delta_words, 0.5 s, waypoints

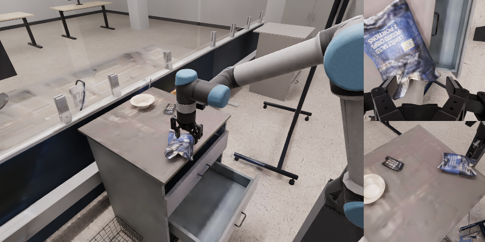R 9 600 698, 0 100 1, 86 0 -51, 74. Camera 1511, -1 59 81, 100 2 0

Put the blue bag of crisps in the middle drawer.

R left 80 down 37 away 7 tipaway 0 open 1
